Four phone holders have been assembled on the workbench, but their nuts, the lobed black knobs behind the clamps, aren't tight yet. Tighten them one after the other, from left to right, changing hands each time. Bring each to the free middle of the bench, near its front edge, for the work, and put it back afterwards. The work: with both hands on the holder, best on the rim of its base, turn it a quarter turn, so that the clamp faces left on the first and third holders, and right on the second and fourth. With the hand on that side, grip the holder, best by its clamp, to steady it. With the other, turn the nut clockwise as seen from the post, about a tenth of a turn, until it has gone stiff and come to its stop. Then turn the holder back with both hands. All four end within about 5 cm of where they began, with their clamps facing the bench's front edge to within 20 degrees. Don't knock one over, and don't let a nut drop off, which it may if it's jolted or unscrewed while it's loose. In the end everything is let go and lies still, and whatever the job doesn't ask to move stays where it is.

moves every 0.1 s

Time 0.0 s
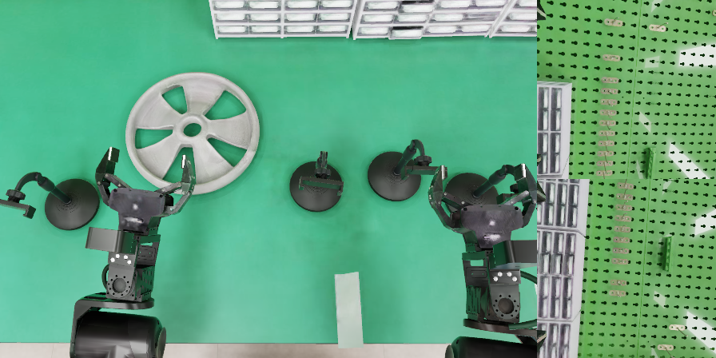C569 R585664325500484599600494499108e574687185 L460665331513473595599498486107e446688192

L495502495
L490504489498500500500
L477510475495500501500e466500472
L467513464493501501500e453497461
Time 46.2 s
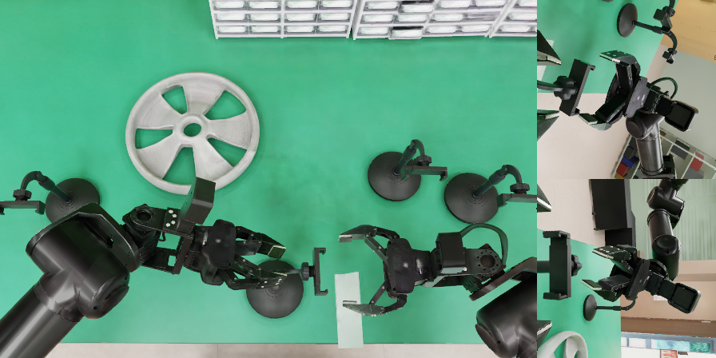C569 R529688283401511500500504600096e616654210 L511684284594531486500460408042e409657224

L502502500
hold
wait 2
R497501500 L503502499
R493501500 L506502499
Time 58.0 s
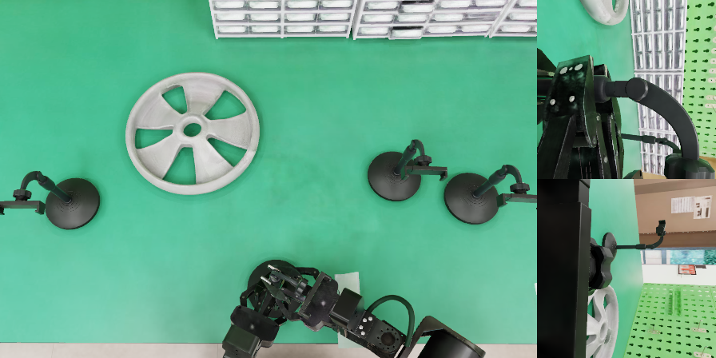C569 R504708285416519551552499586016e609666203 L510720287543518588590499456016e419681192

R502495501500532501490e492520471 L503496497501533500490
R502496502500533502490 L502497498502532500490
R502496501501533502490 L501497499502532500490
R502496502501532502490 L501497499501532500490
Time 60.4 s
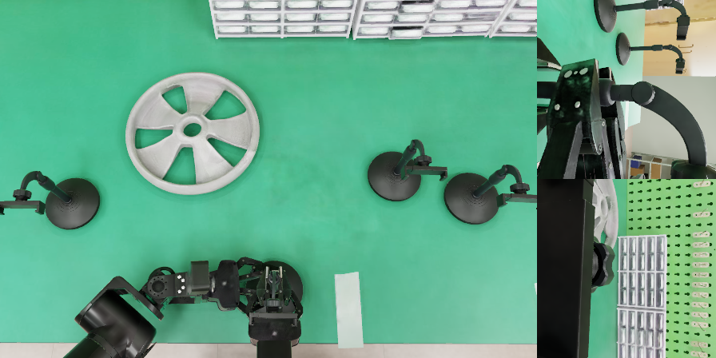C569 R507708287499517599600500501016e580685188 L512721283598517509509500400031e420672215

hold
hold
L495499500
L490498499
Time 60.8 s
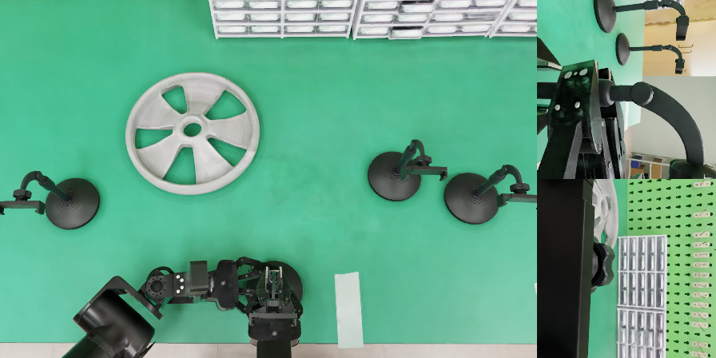C569 R507708287499517599600500501016e581685188 L511721283598517509509500400032e419672214

R501497501 L479495498500500500518
R501493502 L470494496500500500518
R506489513 L462493496500500500513
R512486524 L460493494
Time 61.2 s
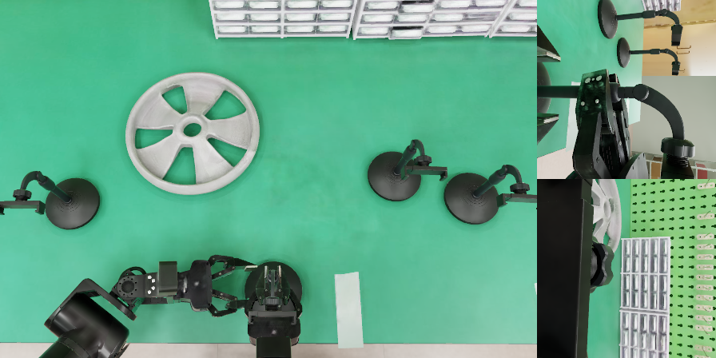C569 R508708288498520598600500502016e581685189 L498718282598517508508500400049e411669211

R521486542 L463494492500496500500
R525487553503502500490 L468495489499492500500
R530488562503502500490 L476497480499487500500
R530488564503502501490 L481497476499482500500
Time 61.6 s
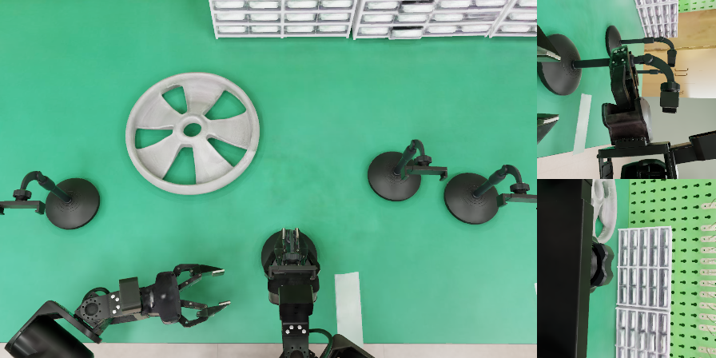C569 R516708307498521598600499502016e582682198 L486715279595517525525501403049e400663203

R530486566504502500490 L488499472499483500500
R529487565504502500490 L492500475499486500500
R526488562503502501490 L497500483499492499500
R523490559503502501490 L499501490499496499500
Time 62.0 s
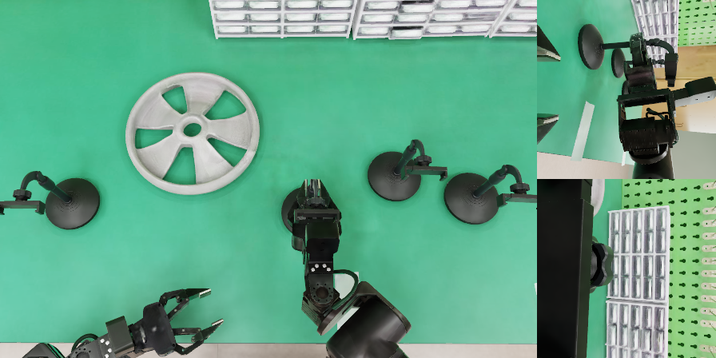C569 R526708330498520598600500502016e579678209 L482715272590517541542500409049e392659193

R516494546503502500490 L500500496
R512497534 L500500497
R505498519
R504500509e499494510
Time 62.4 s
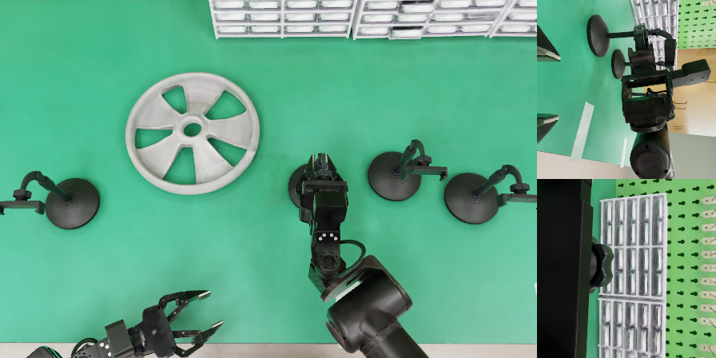C569 R529708341500518598600500500016e574675216 L482715272589517542542500409049e392659193

R503500504e503495507
R503501503
R504501502
R504500501
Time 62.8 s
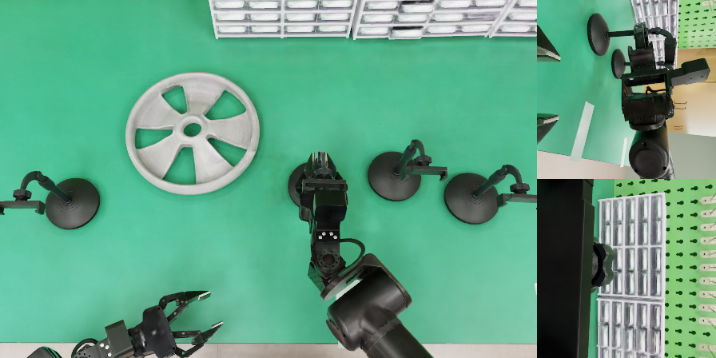C569 R529708341500517599600500500016e574674217 L482715271589517542542500409049e392659193

R503500501
R503501501
R503501501
R503500501
R502500501
R502500500
R502500500
R502500500
hold
R501500500500500500517
R501500500500500500517
R501499500500500500514
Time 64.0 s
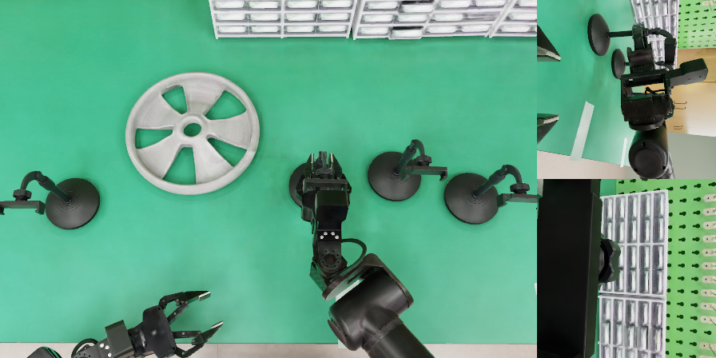C569 R530709341500518598600499500030e574674217 L482715271589517542542500409049e392659193

R498497501
R498497501
R498497501
R498497501
R498497496
R499497491
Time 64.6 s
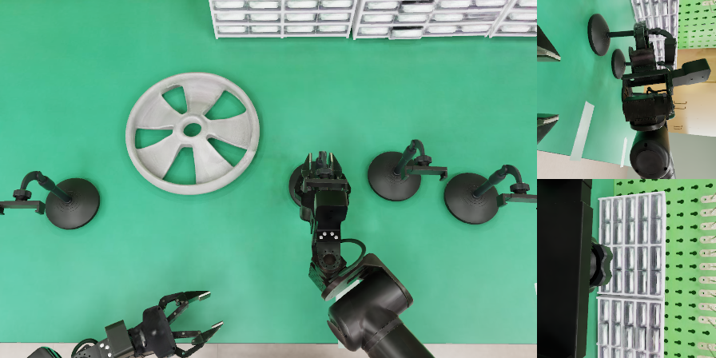C569 R530708341500517599600500500032e576674216 L482715271589517542542500409049e392659193

R503498480500500500518
R504499470499499500518
R515498470499498500513
R526498474500497500500
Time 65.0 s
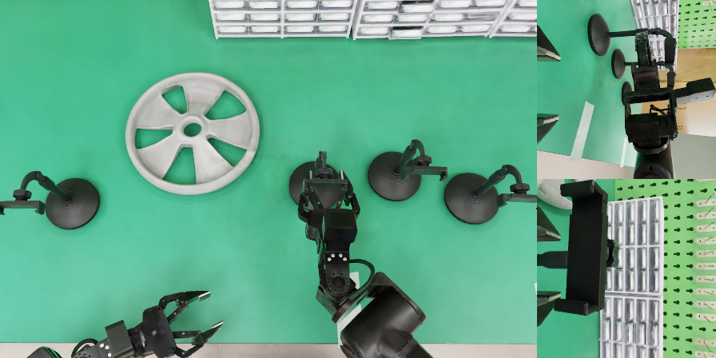C569 R533706331498517598600500502049e586675210 L482715271589517542542500409049e392659193

R546500486500496499500
R557500496500494499500
R569499504500495499500
R570498505500495499500
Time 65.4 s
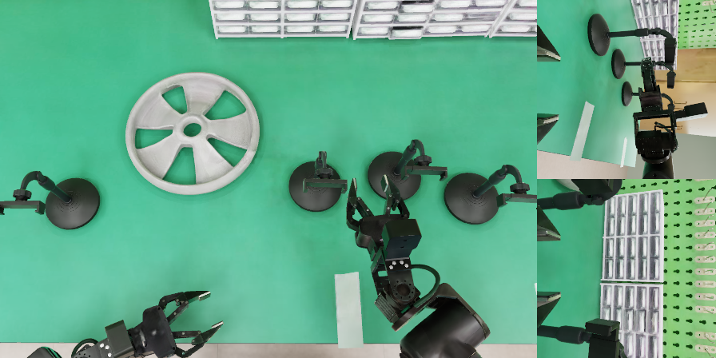C569 R551705329490517598599501510050e600672204 L482715271589517542542500409049e392659193

R565499505500496499500
R559501505500497499500
R540501503500498499500
R528501502500499499500
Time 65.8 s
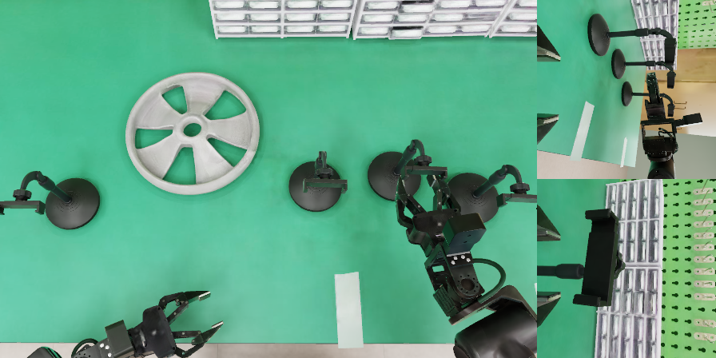C569 R573705330483517597599500517050e610666201 L482715271589517542542500409049e392659193

R512501501
R508502500
R503501500
R502501500
R502501500
R502501500
R502501500
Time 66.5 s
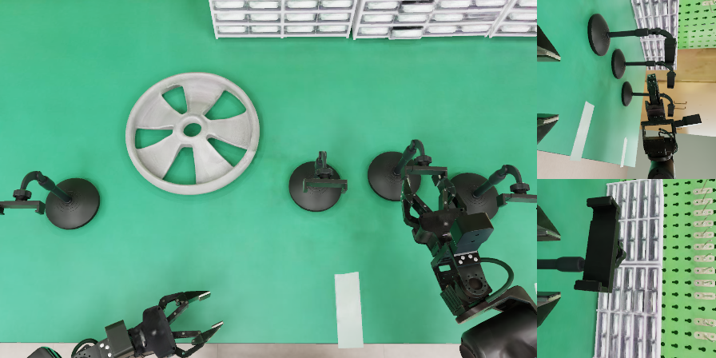C569 R575705330483517597598500517050e611666200 L482715271589517542542500409049e392659193

hold
hold
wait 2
R500501504
R498501507500499500500
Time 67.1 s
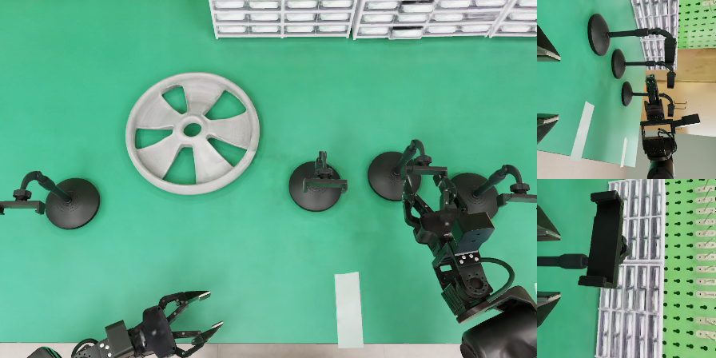C569 R576706331483518597599500517050e610666201 L482715271589517542542500409049e392659193

R493501517500496500500
R491502525500495500500
R492503528500496500500
R491502527
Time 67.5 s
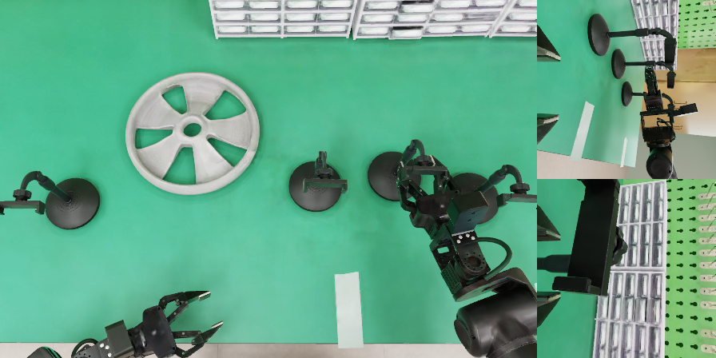C569 R574707339478518596597500523050e605667207 L482715271589517542542500409049e392659193

R492501523
R491500519
R494500513
R495499509
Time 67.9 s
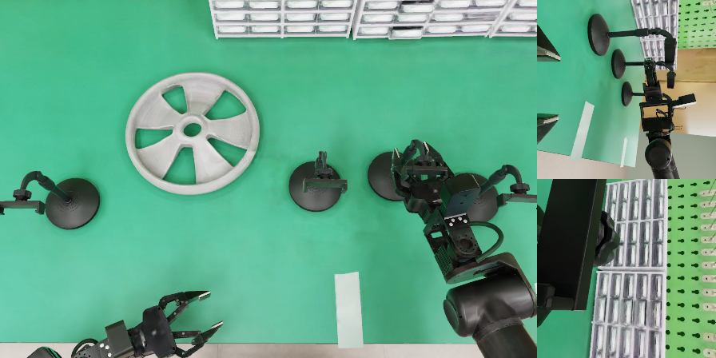C569 R572708346478518596597500523050e598667214 L482715271589517542542500409049e392659193

R496499505501499499460
R496499502501499500460
R496499501500499500469
R497499500500499500488
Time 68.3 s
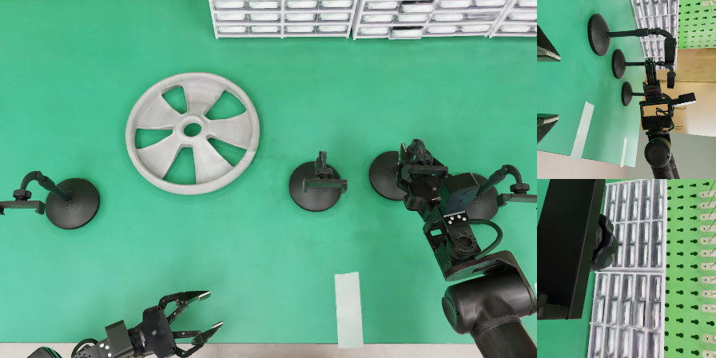C569 R572708347477517596597500523016e597667215 L482715271589517542542500409049e392659193

R497499500500499500492
R497499500500499500492
R498499500500500500492
R498495500
R499491500
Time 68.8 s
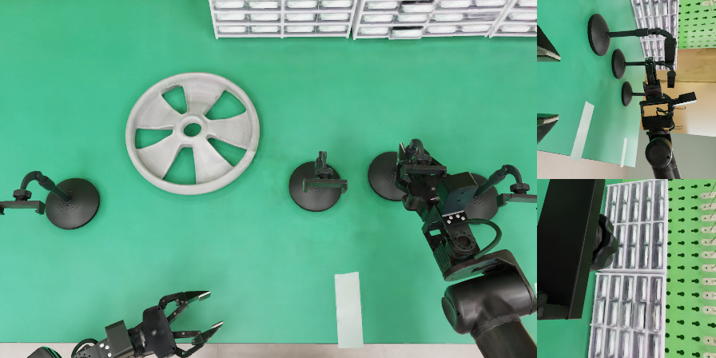C569 R571708347477518596597500524016e598666215 L482715271589517542542500409049e392659193

R500488501
R501487501
R501490501
R501494501
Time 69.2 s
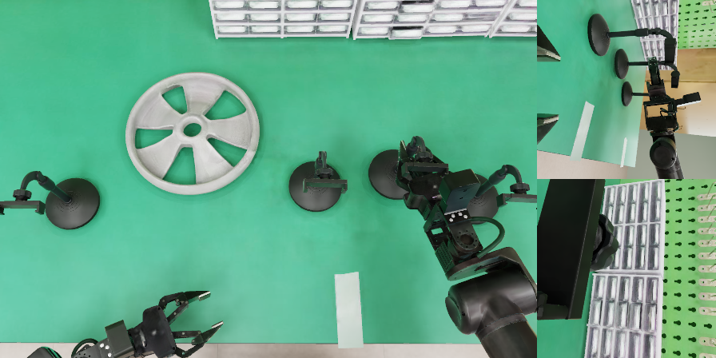C569 R571705347477518595597499524016e600666214 L482715271589517542542500409049e392659193

R501496501
R501496502
R501496502
R502496502
R501497501
R501497501
R500498501
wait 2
R499499495 L501500500
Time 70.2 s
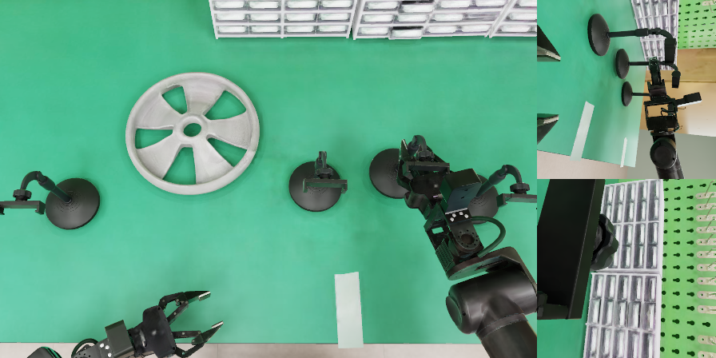C569 R571704347477517596597500523016e601666213 L482715271589517542543500409049e392659193

R498499489 L501500501
R497502473 L503501501
R496505460 L505501502
R493506446 L507501504500499500500
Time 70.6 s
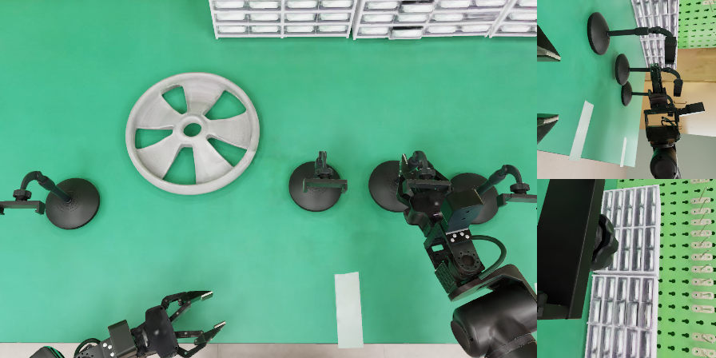C569 R570703339478516596597500523016e606666207 L483715271589517542542500409049e392659193

R491506439498498500490 L507502504
R483507439498497500490 L508501503500499500500
R478508443 L508502503
R465507452e504506474 L509501503500499500500
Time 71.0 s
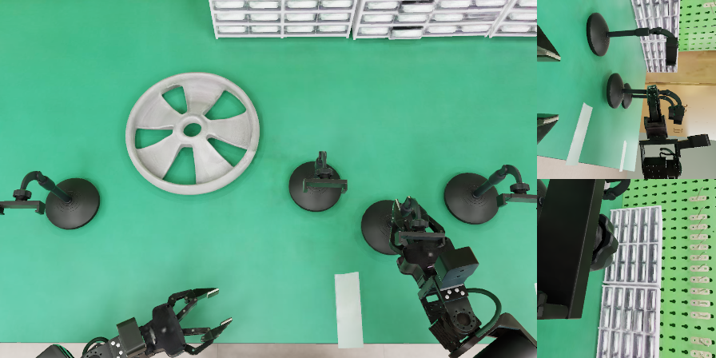C569 R563703315477517596597499524016e616664192 L486716273588517544544500410049e394661193

R457507460e495511481 L509501503
R448505468 L509501503500499500500
R443505471 L508501503500498500500
R439505471 L509501502
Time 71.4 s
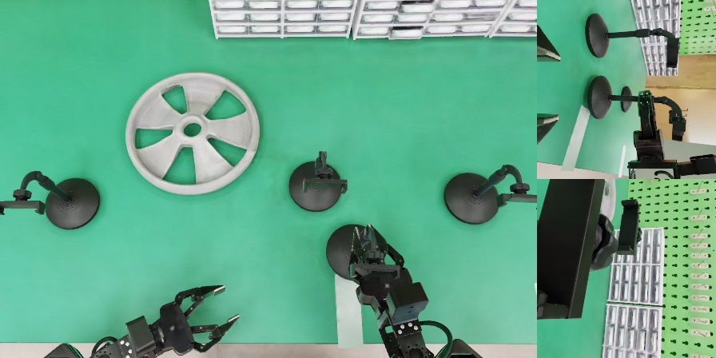C569 R543704303477517596597499523016e611670188 L489716274587517546547500411049e395662194

R439504472 L509501502
R439504472499497501490 L509501503500499500500
R439504472 L508501504
R444505474e467520493 L509501502500499500500
